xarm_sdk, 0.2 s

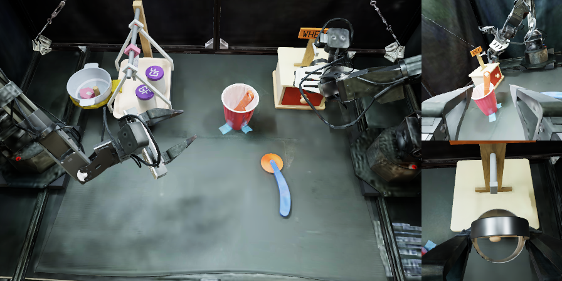R 175 -260 164, 76 -1 -65, -3 -100 -1, 55. L -33 61 228, 52 -85 -3, -81 -48 -33, 54. Camera -427 -3 812, 52 1 -85, 3 -100 0
right.set_servo_cartesian([175.2, -260.4, 164.4, -179.2, -49.7, -2.1])
right.set_gripper_position(757)
left.set_servo_cartesian([-33.3, 61.5, 228.4, -95.1, -70.4, -144.0])
left.set_gripper_position(737)

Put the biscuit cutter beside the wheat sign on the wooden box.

right.set_servo_cartesian([175.7, -258.5, 166.3, -178.6, -49.8, -2.4])
right.set_gripper_position(569)
left.set_servo_cartesian([-33.2, 61.4, 228.2, -95.2, -70.4, -143.9])
left.set_gripper_position(740)
